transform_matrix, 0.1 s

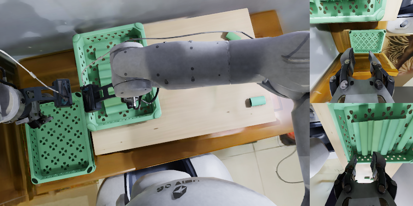R 365 71 341, 0 12 -99, 100 -2 0, 42. L 361 295 367, 0 -21 -98, -100 1 0, 40. Camera 201 27 1153, 15 -3 -99, -20 -98 0
right matrix: 0.019 1.000 0.004 0.365 0.993 -0.019 0.120 0.071 0.120 0.002 -0.993 0.341; gripper: 0.042
left matrix: -0.005 -1.000 -0.002 0.361 -0.978 0.005 -0.209 0.295 0.209 0.001 -0.978 0.367; gripper: 0.040

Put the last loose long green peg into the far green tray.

right matrix: 0.052 0.998 0.017 0.356 0.958 -0.055 0.282 0.014 0.283 0.002 -0.959 0.357
left matrix: -0.004 -1.000 -0.001 0.361 -0.978 0.004 -0.209 0.295 0.209 0.001 -0.978 0.368
